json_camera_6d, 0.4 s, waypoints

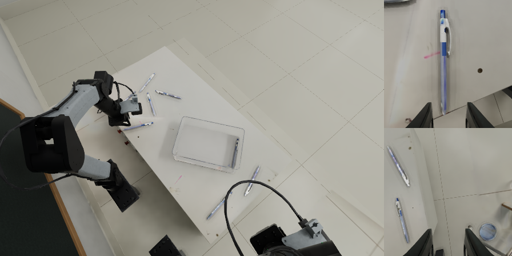R 204 270 459, 40 19 89, 50 77 -39, 28. L -272 -30 824, 24 38 89, 28 86 -44, 30. Camera 809, 0 -44 -90
{"right": {"position": [0.204, 0.270, 0.459], "rotation": [0.766, -0.606, -0.214, 0.500, 0.772, -0.392], "gripper": 0.028}, "left": {"position": [-0.272, -0.030, 0.824], "rotation": [0.930, -0.353, -0.103, 0.277, 0.857, -0.435], "gripper": 0.030}}

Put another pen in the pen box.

{"right": {"position": [0.204, 0.270, 0.459], "rotation": [0.766, -0.606, -0.214, 0.500, 0.772, -0.392], "gripper": 0.028}, "left": {"position": [-0.256, -0.009, 0.891], "rotation": [0.930, -0.352, -0.108, 0.276, 0.861, -0.428], "gripper": 0.030}}
